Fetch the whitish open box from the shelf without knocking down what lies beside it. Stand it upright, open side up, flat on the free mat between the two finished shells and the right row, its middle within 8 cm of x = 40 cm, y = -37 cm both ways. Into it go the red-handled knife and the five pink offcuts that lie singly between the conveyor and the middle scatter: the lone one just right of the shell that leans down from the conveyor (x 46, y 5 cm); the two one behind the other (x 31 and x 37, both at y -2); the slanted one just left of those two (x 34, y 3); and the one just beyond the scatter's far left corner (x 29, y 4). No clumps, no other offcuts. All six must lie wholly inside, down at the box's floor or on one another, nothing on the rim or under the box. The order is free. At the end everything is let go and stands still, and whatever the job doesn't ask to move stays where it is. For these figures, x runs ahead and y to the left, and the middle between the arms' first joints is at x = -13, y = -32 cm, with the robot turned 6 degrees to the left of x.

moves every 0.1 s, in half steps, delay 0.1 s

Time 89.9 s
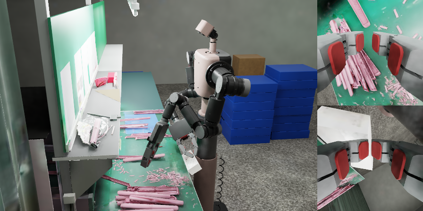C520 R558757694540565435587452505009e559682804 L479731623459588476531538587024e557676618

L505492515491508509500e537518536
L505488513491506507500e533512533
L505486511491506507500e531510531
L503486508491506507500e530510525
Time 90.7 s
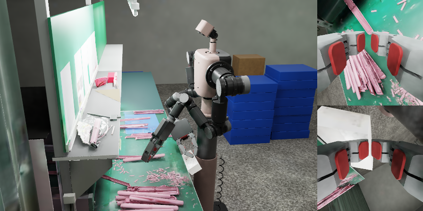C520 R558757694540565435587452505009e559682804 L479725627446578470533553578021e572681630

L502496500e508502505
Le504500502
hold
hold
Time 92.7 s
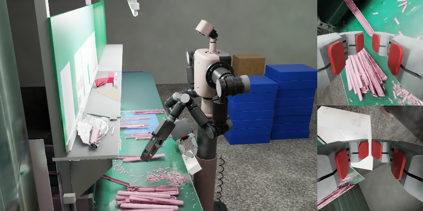C520 R558757694540565435587452505009e559682804 L477723626443576469532556576023e575682632

L470500475489500511500e538502522
L473502469485502511500e544502524
L477502466479504510500e548500527
L483506468475508506500e549496531
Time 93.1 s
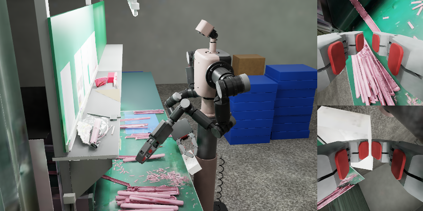C520 R558757694540565435587452505009e559682804 L470723621436567462528566569024e584682637

L486514475472514503500e553492531
L493520489470518499500e553490531
L500532502468522495500e551486533
L504542518471526491500e549484531
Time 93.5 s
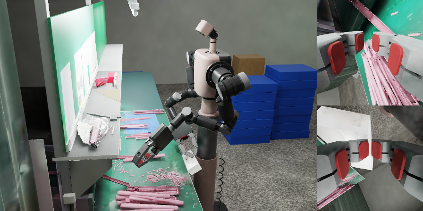C520 R558757694540565435587452505009e559682804 L467724617430557457532579552024e594681643

L511552533475528488500e543482528
L518556546479528488500e540482526
L521558548481526488500e534482523
L524556546485524487500e526484521
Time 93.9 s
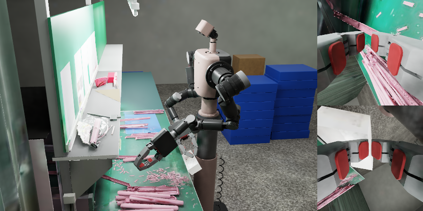C520 R558757694540565435587452505009e559682804 L468734624425554462546584527022e603677649

L520544538491518489500e519488514
L514524521496508496500e511494507
L507510507e504498502
hold
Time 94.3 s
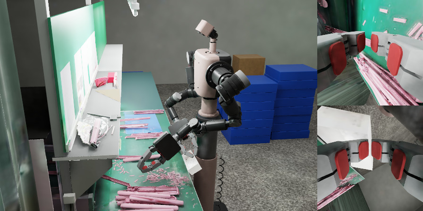C520 R558757694540565435587452505009e559682804 L472743632424556468555583513021e608675652

hold
hold
hold
hold
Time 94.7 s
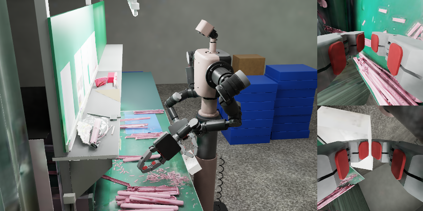C520 R558757694540565435587452505009e559682804 L472743632424556468555582513021e608675652

hold
hold
hold
hold
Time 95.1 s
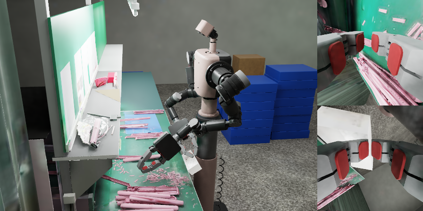C520 R558757694540565435587452505009e559682804 L472743632424556468555582513022e608675652

hold
hold
hold
hold
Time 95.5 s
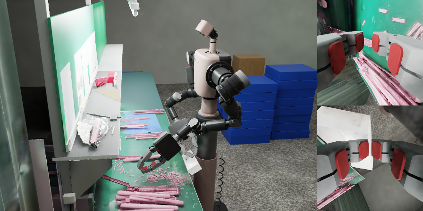C520 R558757694540565435587452505009e559682804 L472743632424556468555582513023e608675652

hold
hold
hold
hold
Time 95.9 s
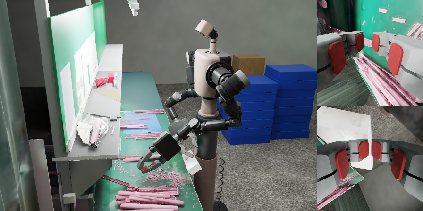C520 R558757694540565435587452505009e559682804 L472743632424556468555582513024e608675652

hold
hold
hold
hold
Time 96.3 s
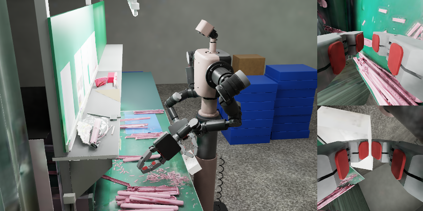C520 R558757694540565435587452505009e559682804 L472743632424556468555582513024e608675652

hold
hold
hold
hold
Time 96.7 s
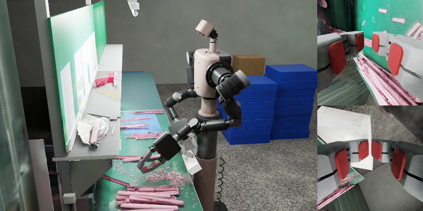C520 R558757694540565435587452505009e559682804 L472743632424556468555582513024e608675652

hold
hold
hold
hold
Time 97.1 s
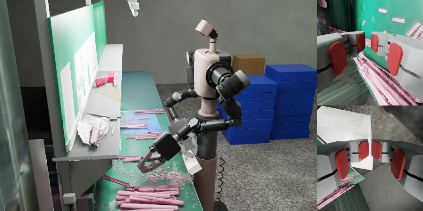C520 R558757694540565435587452505009e559682804 L472743632424556468555582513021e608675652

hold
hold
hold
hold
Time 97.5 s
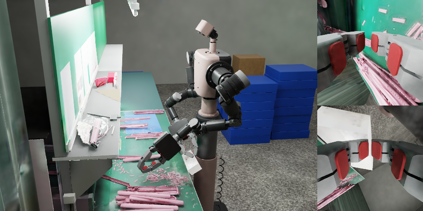C520 R558757694540565435587452505009e559682804 L472743632424556468555582513021e608675652

hold
hold
hold
hold
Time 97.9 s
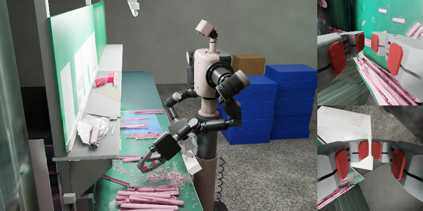C520 R558757694540565435587452505009e559682804 L472743632424556468555582513021e608675652

hold
hold
hold
hold
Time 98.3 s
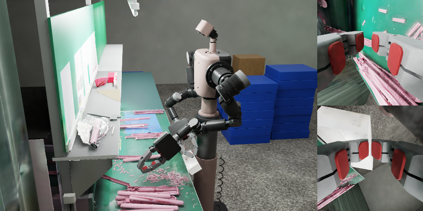C520 R558757694540565435587452505009e559682804 L472743632424556468555582513023e608675652

hold
hold
hold
hold
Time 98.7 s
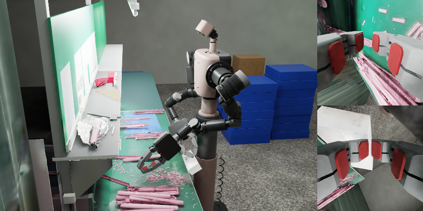C520 R558757694540565435587452505009e559682804 L472743632424556468555582513024e608675652

hold
hold
hold
hold
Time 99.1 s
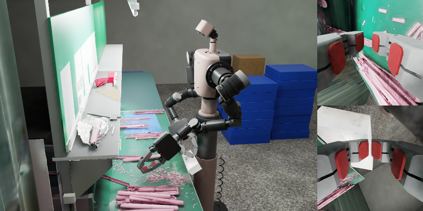C520 R558757694540565435587452505009e559682804 L472743632424556468555582513024e608675652

hold
hold
hold
L500512502
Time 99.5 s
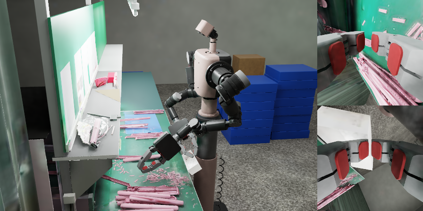C520 R558757694540565435587452505009e559682804 L472743632424556468555582513023e608675652

L498522504
L499524506
L498520504e484522458
L498518504e483526452
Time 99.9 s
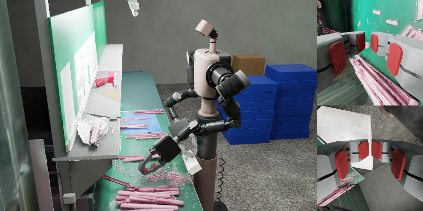C520 R558757694540565435587452505009e559682804 L473748633424557468556582514022e607676650

L495512508
L498512504
L498514502
L498512502e483514468
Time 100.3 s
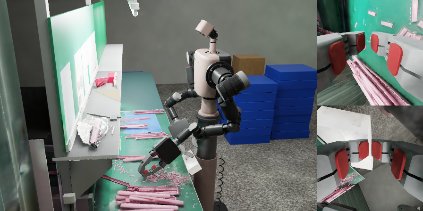C520 R558757694540565435587452505009e559682804 L473751634424557468555582514021e604679644

L500512502e481514464
L495508506
L498508502
L500508502
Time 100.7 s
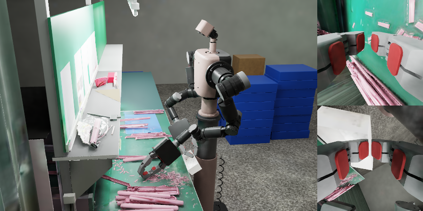C520 R558757694540565435587452505009e559682804 L472754635424557468555582514021e601681639

L500506502
L500506502e488506481
L498504502e486508477
L496502504
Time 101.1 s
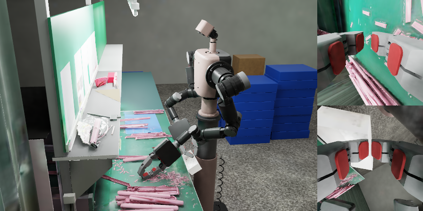C520 R558757694540565435587452505009e559682804 L473755635424557468556582514022e599682637

L500504502
L500504500
L500504500
L500504500
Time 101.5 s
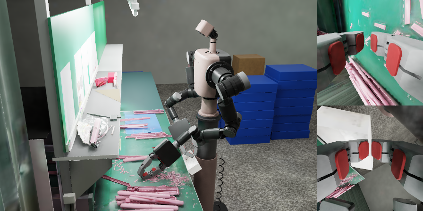C520 R558757694540565435587452505009e559682804 L472756635424557468555582514023e598682636

L500504502e489504487
L498504502e487504485
L496502502
L500504502
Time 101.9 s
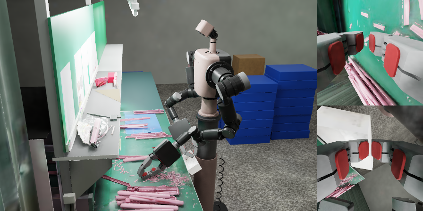C520 R558757694540565435587452505009e559682804 L472757635424556468555582514022e597683634

L500506502
L500506500
L500504500
L500504502
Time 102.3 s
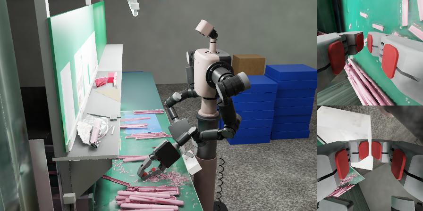C520 R558757694540565435587452505009e559682804 L472758635424556468555582514021e596683634

hold
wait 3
L498498504
L495494506
L495494510
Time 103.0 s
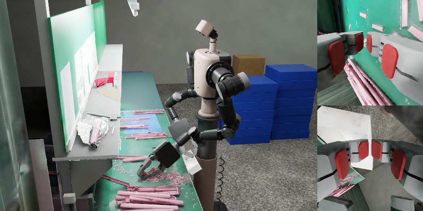C520 R558757694540565435587452505009e559682804 L472758635424556467555582514021e596683634

L497498514
L497500510500496500500
L500500504500490500500
L500500504500488500500
